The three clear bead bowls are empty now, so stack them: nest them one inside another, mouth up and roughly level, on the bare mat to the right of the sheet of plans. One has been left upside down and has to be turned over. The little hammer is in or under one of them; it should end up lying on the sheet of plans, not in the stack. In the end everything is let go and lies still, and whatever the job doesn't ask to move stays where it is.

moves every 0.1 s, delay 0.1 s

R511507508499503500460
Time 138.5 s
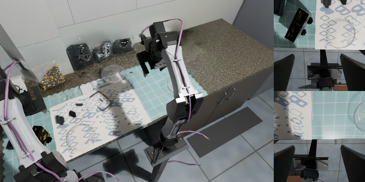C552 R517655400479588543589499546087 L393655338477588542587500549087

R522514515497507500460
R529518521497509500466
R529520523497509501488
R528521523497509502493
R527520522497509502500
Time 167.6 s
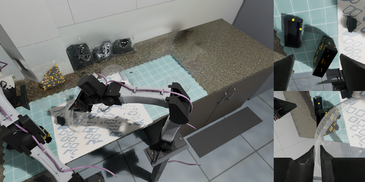C552 R424669356422556526558582498009 L357678359490594533595499531086

R526526553520500485493
R532529555521499482493
R537532557521499480493
R542534558521498478493
R548537559521498475493
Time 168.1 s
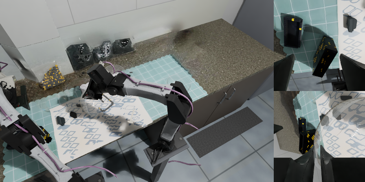C552 R435674377431560541570570514009 L357679359490594533595499531086

R554540558520497472493
R560542556518496470493
R566544553516496468493
R570545549514495467493
R574544545512494465493
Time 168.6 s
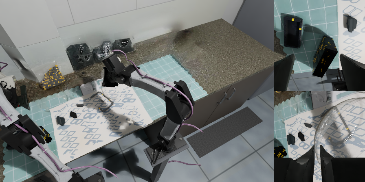C552 R456680401448565556585544528009 L357679359490594533595499531086

R577542541510493465493
R579541537507492464493
R582540531505492464493
R582538526502491465493
R582535520500491465493
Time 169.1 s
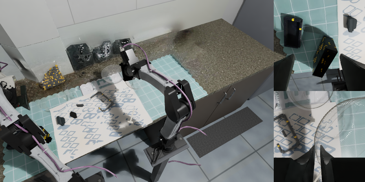C552 R485687419471572563593506535009 L357679359490594533595499531086

R581533515498490466493
R579533510496490468493
R578532505493490469493
R575531500491490471493
R571529496490489472493
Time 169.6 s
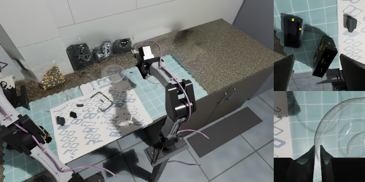C552 R516691427493578563587474542009 L357679359490594533595499531086

R566527493489489474493
R561526490488490476493
R556525489488491479493
R551525487487491481493
R546524485487492483493
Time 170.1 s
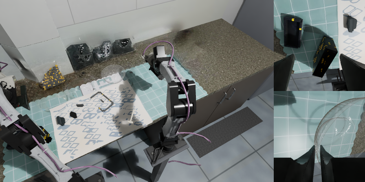C552 R539693427508582557574456552009 L357679359490594533595499531086

R540524484487492485493
R534523484488493488493
R528523485488494490493
R522522486489496492493
R515521487491497494493
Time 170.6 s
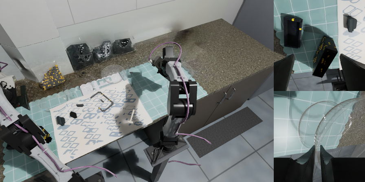C552 R553694425516584552563451560009 L357679359490594533595499531086

R510521488492498496493
R507520488492499497493
R506519489493500497493
R505519489493501498493
R505519489494501498493
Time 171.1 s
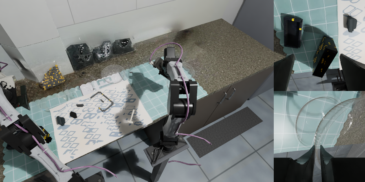C552 R554695424517585550560450563009 L357679359490594533595499531086

R504516492495501499493
R503510495497500499493
R502504499
hold
hold
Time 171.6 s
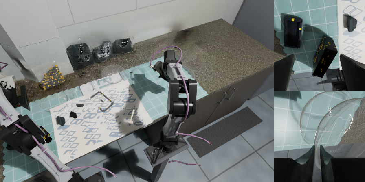C552 R556699422518587546560453565009 L357679359490594533595499531086

hold
hold
R500509500499500501493
R499517500498500501493
R499522499497500502493
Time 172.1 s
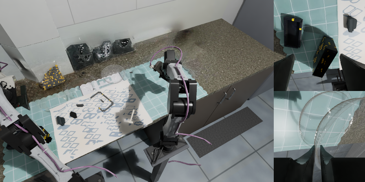C552 R556701422519587546560453565009 L357679359490594533595499531086

R498520499497500502493
R498515500498500502493
R497512500
R497511500499500503493
R497510499499500503493
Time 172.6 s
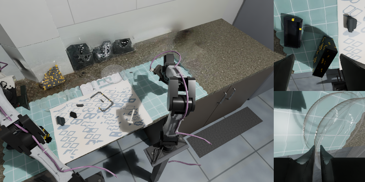C552 R556708422519588543560455566009 L357679359490594533595499531086

R497510500499500503493
R496510500499500503493
R496508500499500503493
R496505500
R496503501
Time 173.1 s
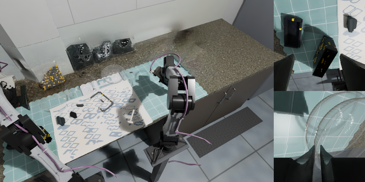C552 R557711421519589542560456567009 L357679359490594533595499531086

R496502501
R496502501
R496501501
R497501501
hold
hold
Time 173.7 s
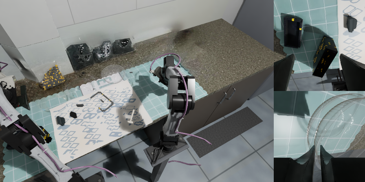C552 R556711421517589542561457567009 L357679359490594533595499531086

hold
hold
R500496500500500500539
R499494499500500500539
R491481489500500500527
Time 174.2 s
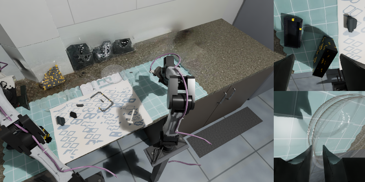C552 R556712421516589542562458567032 L357679359490594533595499531086

R483469479
R473461485504498499500
R463459497508495499500
R461465502507494498500
R460471507506493497500
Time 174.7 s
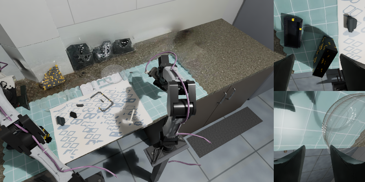C552 R546706414513591538559462571047 L357679359490594533595499531086

R459473511507491497500
R458476514507489497500
R472481510505492497500
R472486511504491497500
R468490512504489497500
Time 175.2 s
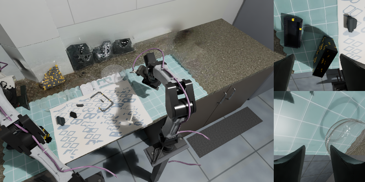C552 R530700417509589544548458577047 L357679359490594533595499531086

R460490515504486497500
R457490518505483496500
R456489520506481496500
R462489517506483496500
R462490518506481496500
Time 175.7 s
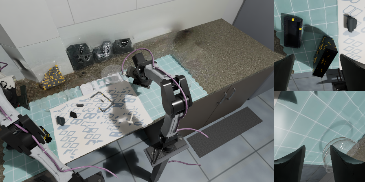C552 R515701421502589546533456584047 L357679359490594533595499531086

R459490519506479496500
R467491516505482496500
R466492514505480496500
R462492516506478497500
R457493517507474497500
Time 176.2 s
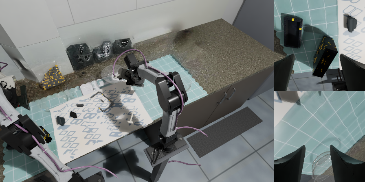C552 R502702427495587550511451586047 L357679359490594533595499531086

R456495516507472497500
R459495514506471496500
R460496513506470496500
R462495512507470497500
R463495512508470497500
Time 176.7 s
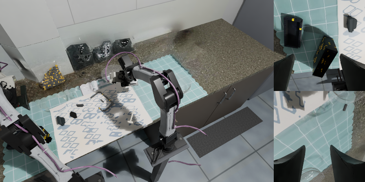C552 R490704432483584551485446583047 L357679359490594533595499531086

R465496509508470497500
R467500506507470496500
R470504504504476496500
R473507502502482496500
R475505502502487498500
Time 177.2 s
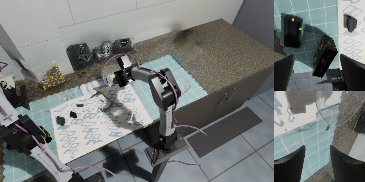C552 R481705436470581550461441571047 L357679359490594533595499531086

R476497504503490500500
R477492505504492501500
R478492506504493501500
R479493506504494501500
R479493505503494500500
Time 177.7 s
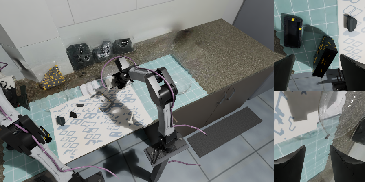C552 R477709437467582548455442568047 L357679359490594533595499531086

R481492504503494500500
R483490504503495501500
R486490502503496501500
R487490502503496501500
R488490502503496501500
R488490502503496501500
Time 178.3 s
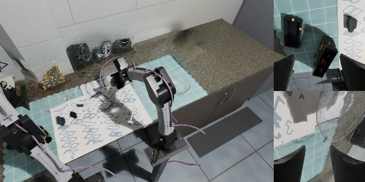C552 R474709438467581548453442567047 L357679359490594533595499531086

R489492502502497501500
R493495501
R497498500
hold
hold
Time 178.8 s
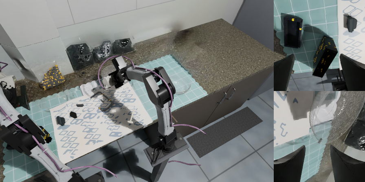C552 R471707438464580548452440564047 L357679359490594533595499531086

hold
R496506500500499500506
R492512499500499500506
R491516502
R494517502
R497515504
R498511504
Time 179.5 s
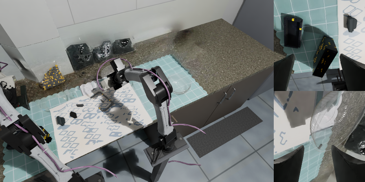C552 R468712439463580548451440563052 L357679359490594533595499531086

R498508504
R498506505
R497505505
R497506505
R498504504
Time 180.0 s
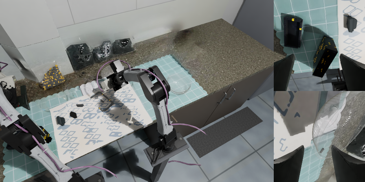C552 R467716441464580547451440563052 L357679359490594533595499531086

R500501502
R500499502
R500497502
R500498502
R500498502
R500498501
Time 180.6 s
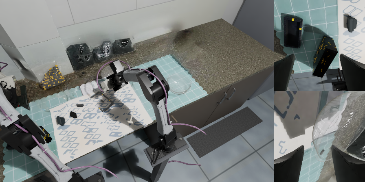C552 R467717441464580547451440563052 L357679359490594533595499531086

hold
hold
R501500501500500500460
R500501501500500500460
R500501501500500500466
R500501501500500500488
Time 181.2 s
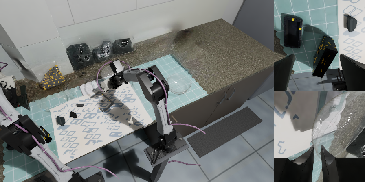C552 R467716441463580548451440563011 L357679359490594533595499531086

R501498501500500500493
R501495501500500500493
R504473496500500500493
R508452491
R519434491
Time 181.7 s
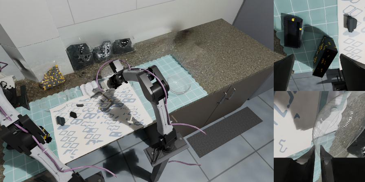C552 R468716440465582545449443565009 L357679359490594533595499531086

R528420495505500504493
R521435500506500505493
R514459504506500504493
R507483502503499501493
R506493499
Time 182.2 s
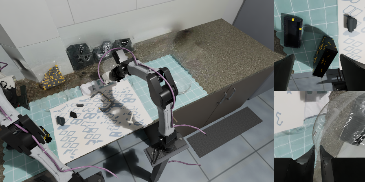C552 R473696438464580548451440564009 L357679359490594533595499531086

R506493499
R506493499
R505492500
R505492500
R503493499
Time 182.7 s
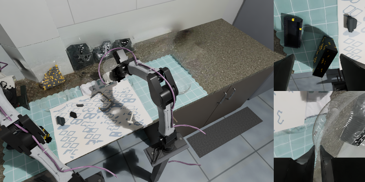C552 R474696438464581547450441563009 L357679359490594533595499531086

R501496499
hold
R501503499
R501503499
R501503499
R501503499
R501503499
R501503499
R501503499
R501503499
R501503499
R509502501499502500493
R531500504499508500493
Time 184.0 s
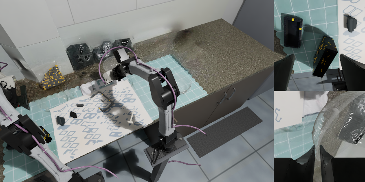C552 R474694438463580548451440563009 L357679359490594533595499531086

R562497507499517500493
R592491507499526500493
R614489501500533500493
R626490490500537499493
R629495475499540498493
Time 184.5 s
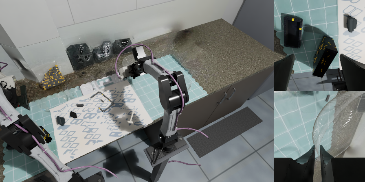C552 R507693439478581554471441575009 L357679359490594533595499531086

R622498463499540498493
R607501455499538498493
R589503453499534499493
R566504459499528499493
R542504471499520499493
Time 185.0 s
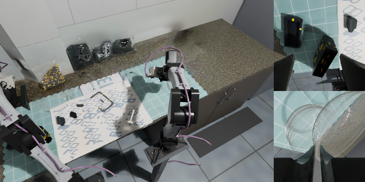C552 R557691421510582557514442580009 L357679359490594533595499531086

R520504485499511499493
R509504494499506499493
R504503497499504499493
R504503497499503499493
R504503498499503499493
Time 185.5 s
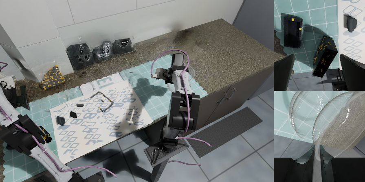C552 R561691418514582556520442579009 L357679359490594533595499531086

R504502498499503499493
R504502499
R503502499
R502502499
R500502500
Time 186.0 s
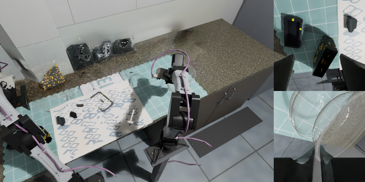C552 R562692418516582555521442579009 L357679359490594533595499531086

hold
hold
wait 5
R495513502500507500493
R491523503501514500493
R493521502501513500493
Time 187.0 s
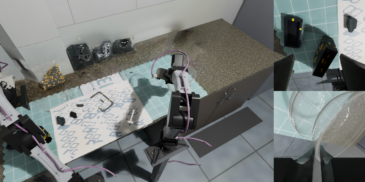C552 R562694418518582555524442578009 L357679359490594533595499531086

R494519500501515500493
R495514502503516499493
R493515503503515499493
R495514500502513500493
R498510500502509500493
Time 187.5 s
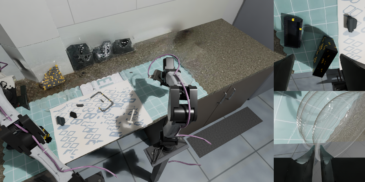C552 R559703418527582550537443573009 L357679359490594533595499531086

R499508501503505499493
R499508501502502499493
R498508501
R498508502
R497508502
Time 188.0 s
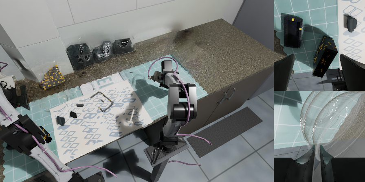C552 R559706418531581550541442570009 L357679359490594533595499531086

R497506501
R497504501
R497503501
R497503501
R497503501
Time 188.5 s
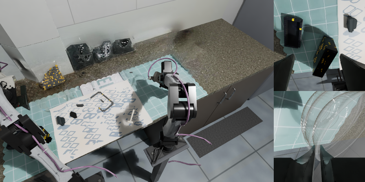C552 R559708418531581550541441569009 L357679359490594533595499531086

R497503501
R497503500
R497502500
R498502500
R498502500
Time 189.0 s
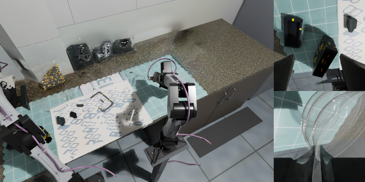C552 R559708418532580551540440569009 L357679359490594533595499531086

R498502500
R498501500
R498501500
hold
R500498501500500500540
R501495502500500500540
R497477495500500500540
R492457488500500500540
R485435494505500500535
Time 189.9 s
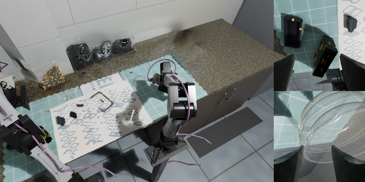C552 R558709414532584544540446574061 L357679359490594533595499531086

R480416508513501501517
R475415513514502500500
R473421512511503499500
R483443510510504499500
R496463510510505499500
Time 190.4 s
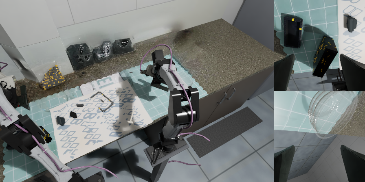C552 R546686413528584546538446575087 L357679359490594533595499531086

R505481505506505498500
R506484504505503498500
R505483504505502498500
R505483504505502498500
R504484504504502499500
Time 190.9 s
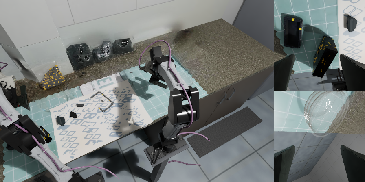C552 R546683414530583548540444572087 L357679359490594533595499531086

R503488503503501499500
R502493501
R502497500
R501498499
hold
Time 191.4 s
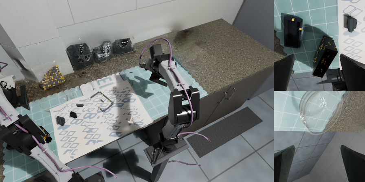C552 R546680415531581550540441570087 L357679359490594533595499531086

hold
hold
hold
hold
hold
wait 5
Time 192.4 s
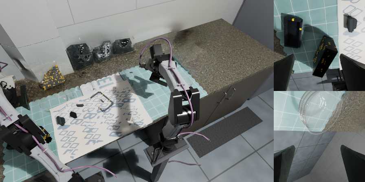C552 R546679415531581550540441570087 L357679359490594533595499531086

hold
hold
hold
hold
hold
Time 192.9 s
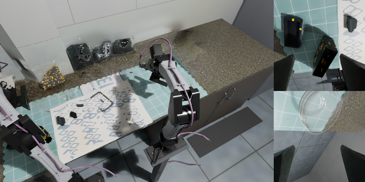C552 R546679415531581550540441570087 L357679359490594533595499531086

done
